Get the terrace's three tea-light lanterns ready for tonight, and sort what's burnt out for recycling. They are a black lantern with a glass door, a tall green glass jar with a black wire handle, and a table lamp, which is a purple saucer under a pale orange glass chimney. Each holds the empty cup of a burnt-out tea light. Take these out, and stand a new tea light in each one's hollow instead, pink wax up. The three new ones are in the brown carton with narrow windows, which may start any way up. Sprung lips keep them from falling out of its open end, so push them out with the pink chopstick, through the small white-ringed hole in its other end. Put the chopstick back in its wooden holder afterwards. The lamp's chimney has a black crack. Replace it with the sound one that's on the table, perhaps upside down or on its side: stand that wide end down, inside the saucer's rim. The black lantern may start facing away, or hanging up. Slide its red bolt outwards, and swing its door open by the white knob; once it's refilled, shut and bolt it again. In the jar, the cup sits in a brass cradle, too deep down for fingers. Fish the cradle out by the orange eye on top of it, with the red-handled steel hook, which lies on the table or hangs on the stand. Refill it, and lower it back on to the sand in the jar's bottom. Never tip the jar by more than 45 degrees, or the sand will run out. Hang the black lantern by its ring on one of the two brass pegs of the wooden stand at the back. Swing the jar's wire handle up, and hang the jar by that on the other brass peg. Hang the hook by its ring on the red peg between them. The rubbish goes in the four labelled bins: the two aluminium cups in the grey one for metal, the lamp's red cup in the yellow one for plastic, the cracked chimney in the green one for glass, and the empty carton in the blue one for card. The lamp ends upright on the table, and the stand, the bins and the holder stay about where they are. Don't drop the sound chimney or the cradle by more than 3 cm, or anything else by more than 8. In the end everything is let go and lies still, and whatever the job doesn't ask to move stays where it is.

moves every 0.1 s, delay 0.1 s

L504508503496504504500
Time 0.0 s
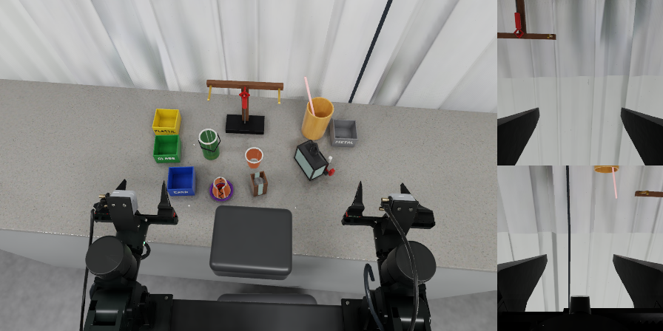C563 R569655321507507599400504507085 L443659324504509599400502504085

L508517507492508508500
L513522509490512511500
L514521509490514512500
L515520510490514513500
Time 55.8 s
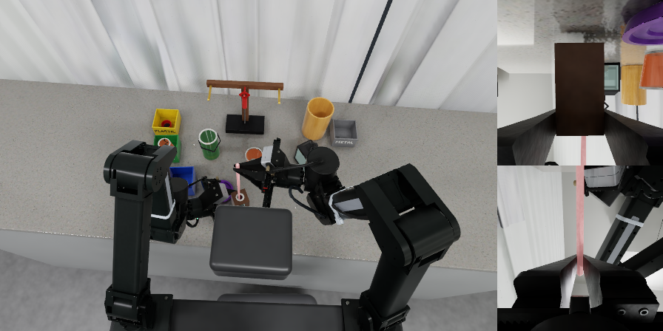C563 R491663333402503518482502402007 L493713334589532533466499594042

R501513500 L501494499
R501510500 L502491499
R501505500 L500493501
R501505500 L499495500
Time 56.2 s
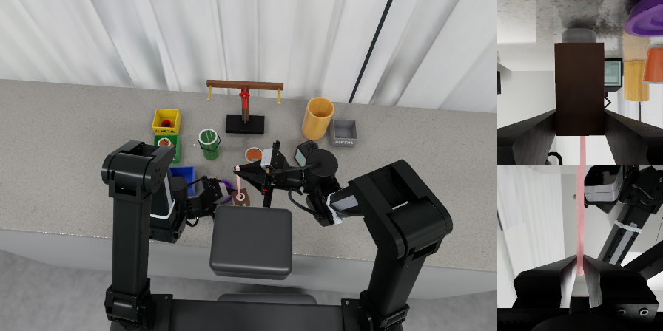C563 R491665333402503518482501402007 L494711334590530531468498595042

R504493501499502499493 L502485500499501500490
R508482503499505499493 L506474501500504500490
R520488504499506499493 L517483502500504500490
R529500504499505499493 L526500502498504501490
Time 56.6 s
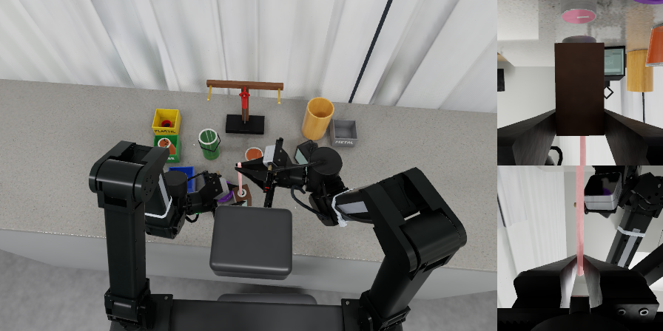C563 R493660334402503521479502402007 L496703334591529529471498596042

R521506502498503499494 L518507502497501502490
R517503501500502500493 L515507504498500502490
R518503501 L516509505
R520503502501502500493 L518509506499500502490
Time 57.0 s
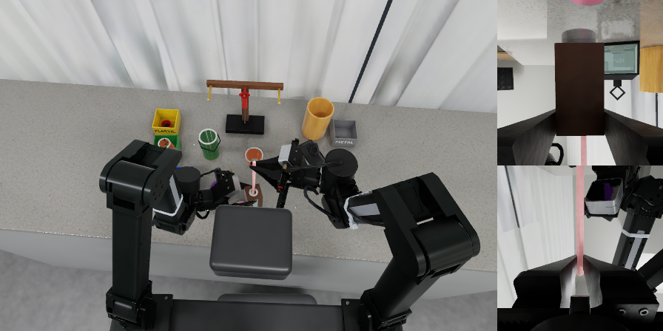C563 R501662335404505526474500404007 L504703334593529524476498597042

R512502500 L510507505
R505505500 L503511503
R502508500502501500493 L500515503498499502490
R502509500 L500515503
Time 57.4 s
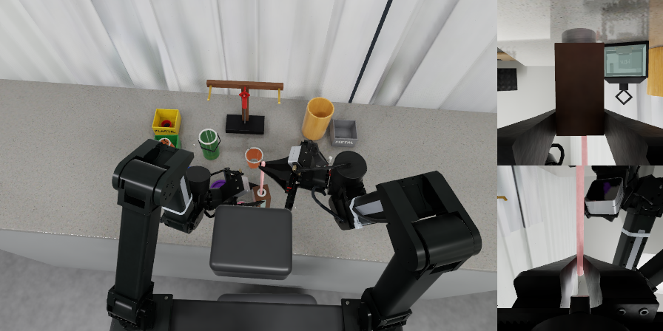C563 R505664335404505528472500404007 L508706334593529521478499598042

R502507500 L500512503
R502507500501501500494 L500511503500500502490
R502507501 L500511503
R502507501501501500493 L499512502
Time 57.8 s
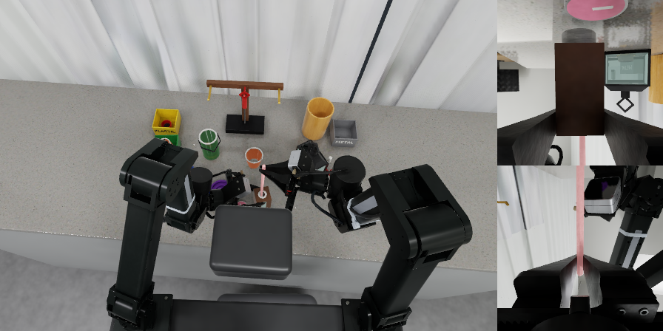C563 R506667335404505529471500404007 L509709335594529520479499598042

R502505501 L499510502
R502502501 L499506503
L499504503
L498504503
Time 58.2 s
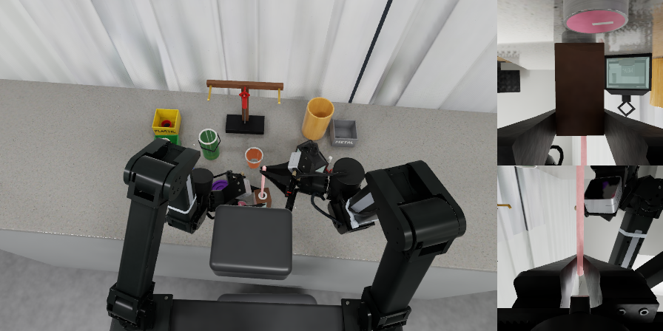C563 R506669335405504530470501404007 L509711335594529519480499598042

L498504503
L498504503
L498504502
L498503502
L499502502
